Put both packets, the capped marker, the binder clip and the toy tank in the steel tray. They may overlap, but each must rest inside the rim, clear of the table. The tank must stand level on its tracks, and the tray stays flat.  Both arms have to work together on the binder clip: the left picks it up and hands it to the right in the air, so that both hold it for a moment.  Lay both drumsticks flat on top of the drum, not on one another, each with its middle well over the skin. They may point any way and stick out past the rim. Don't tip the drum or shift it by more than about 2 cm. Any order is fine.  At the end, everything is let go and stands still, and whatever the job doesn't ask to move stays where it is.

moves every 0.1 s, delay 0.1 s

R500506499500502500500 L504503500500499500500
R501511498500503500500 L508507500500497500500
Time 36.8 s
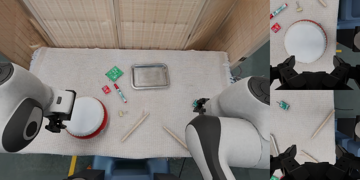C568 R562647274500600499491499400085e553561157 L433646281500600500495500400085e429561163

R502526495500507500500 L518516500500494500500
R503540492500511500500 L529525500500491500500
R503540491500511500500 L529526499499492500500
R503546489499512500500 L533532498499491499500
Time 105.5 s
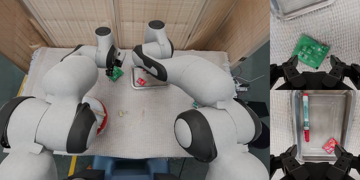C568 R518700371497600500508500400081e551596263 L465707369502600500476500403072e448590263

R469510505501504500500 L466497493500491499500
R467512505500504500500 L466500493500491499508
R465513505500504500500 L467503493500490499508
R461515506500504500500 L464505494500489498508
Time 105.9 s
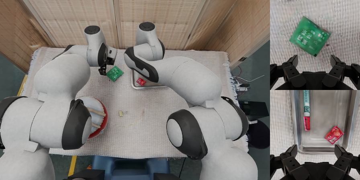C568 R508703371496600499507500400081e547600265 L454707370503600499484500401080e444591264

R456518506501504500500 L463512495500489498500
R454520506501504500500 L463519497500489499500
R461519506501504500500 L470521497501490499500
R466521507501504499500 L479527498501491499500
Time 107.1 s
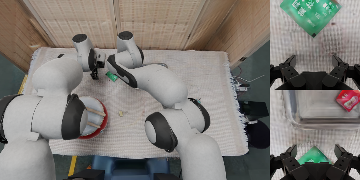C568 R484719372493600498505499400081e535619269 L439720370504600499499499400080e440597269

R495508505502503498500 L499506502
R495509505502503498500 L499506502
R496507505502503499500 L499505502
R496506505502503499500 L499504502
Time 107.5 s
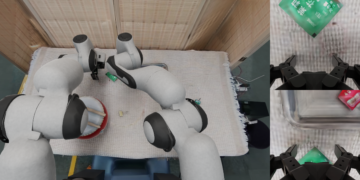C568 R483721372494600498505499400081e534621269 L439721370504600499499499400080e440597269

R497506505502503499500 L499503501
R497504505502503499500 L499503501
R497502504502503499500 L499502500
R497501504502503499500
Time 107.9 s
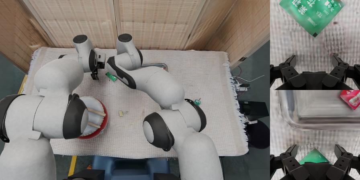C568 R484723372494600498505498400081e534622269 L439722370504600499500499400080e440598269

R496500504502503498500
R496500504502503499500
R497500504502503498500
R497500504502503498500
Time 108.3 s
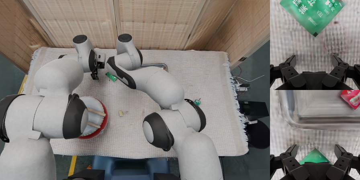C568 R483723373494600498505499400081e534622269 L438722371504600500501500400080e440598269

R497500503502503498500 L501502499
R497500503502503499500 L500501498
R497500503502503499500 L500501498
R498500503502503499500 L500500498
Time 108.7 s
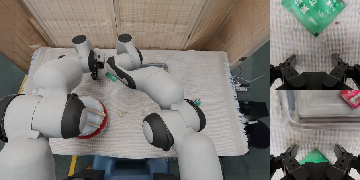C568 R483723373494600498505499400081e533622269 L439722371505600500501500400080e439598269

R498500503502503499500 L500500498
R498500503502503499500 L500500498
R498500503502503499500 L500500498
R498500503502503499500 L500500498
R497500503 L500500498
R497500503 L500500498
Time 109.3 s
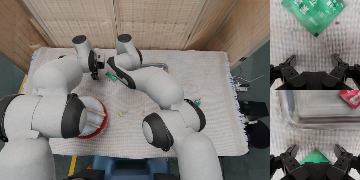C568 R483723373494600499503499400081e533622269 L439722371505600500501500400080e439598269

R498500502 L500500498
R499499502 L499499498
L499499498
L499499498
L499498499
R501500501 L501498499
R502500501 L503498499
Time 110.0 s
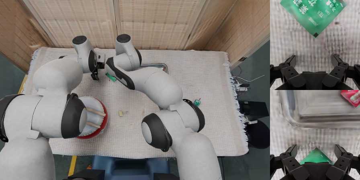C568 R483723373495600500502500400081e533623269 L439722371505600500501500400080e439598269

R506500500 L508498499
R509500498500499500500 L513498499
R511499497 L518497499
R512499496 L520497499
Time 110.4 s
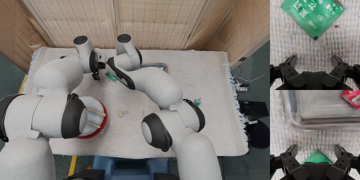C568 R484723374495600501502501400081e533623269 L442723370506600500502500400080e440598269

R511499495 L517496499
R510499493 L514496500500500501500
R509498492 L510496500
R508498492499497501500 L508496500
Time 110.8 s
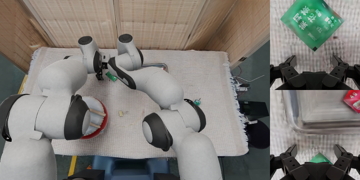C568 R486723375495600502501502400081e533623269 L447723370506600500502500400080e442598269

R507497492499497501500 L506496501
R506496491498497500500 L507496501
R506496491498497500500 L508496501
R505495491498497500500 L507496501
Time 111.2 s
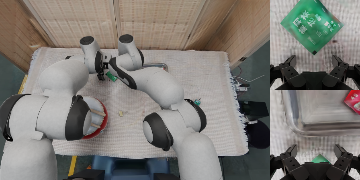C568 R486724375495600502501502400081e534622269 L449723370506600500502500400080e443598269

R505495491498497500500 L506496501
R505495491498497500500 L505496502
R505496491498497500500 L503496502
R505496491498497500500 L502496502
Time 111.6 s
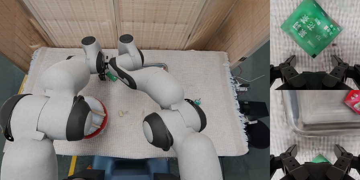C568 R486723375495600502501502400081e534622269 L451723370506600500502500400080e443598269

R505497491498497500500 L501496502
R505498491498497500500 L501496502
R505500491498498500500 L500496502
R505500491498498500500 L500496502
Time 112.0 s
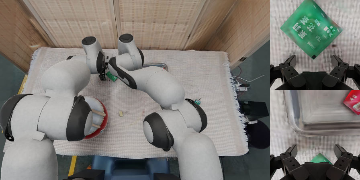C568 R486722375495600502502502400081e534621269 L451722370506600500502500400080e443598269

R505500491498498500500 L498496502
R505500491498498500500 L497497501
R504500491 L497498500
R504500492 L497499499
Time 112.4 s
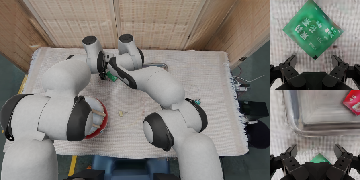C568 R487723375495600502502502400081e534621269 L452722371506600501502501400080e444598269

R504500492 L497499498
R504500492 L498499498
R504500492 L499499498
R504500492 L499500498
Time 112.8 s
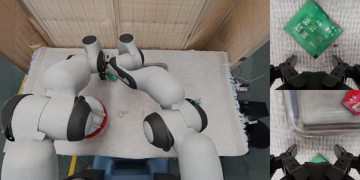C568 R487723375495600502502502400081e534621269 L451722371505600501502501400080e444598269

R504500492 L499500498
R504499493 L499500498
R503499495 L499500498
R501499497 L499500498
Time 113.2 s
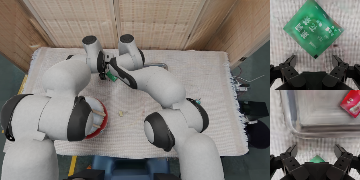C568 R488723373496600500503501400081e535620269 L451722371505600501502500400080e444598269

R499499498
R498500499
R497500499
R497501500
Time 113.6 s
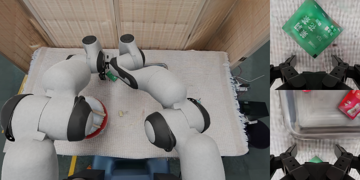C568 R488722373496600500503500400081e535619269 L451722370505600500502500400080e444598269

R497501500
R497500500
R497500500
R497500500
R497500500
R495500500
R493500500
R488500500
R485501500
R485501500500501501500
R485501501 L500500500
